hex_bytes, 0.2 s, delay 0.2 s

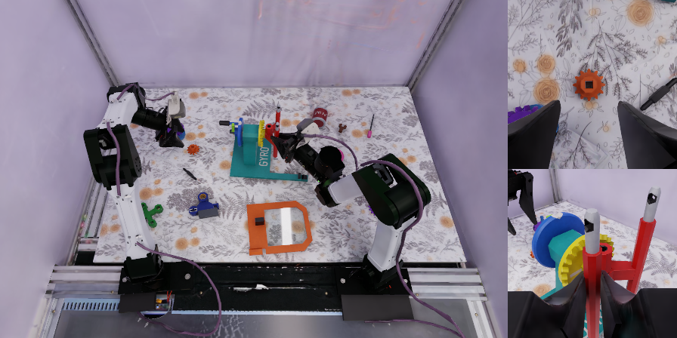R 56 784 582, -68 -15 72, 73 0 69, 14. L -254 872 650, 77 62 11, 12 2 -99, 56. Camera 965, -1 86 51, 100 1 0

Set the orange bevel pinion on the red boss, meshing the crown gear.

800800800800800800FFF77C8088B07EE8127FA632
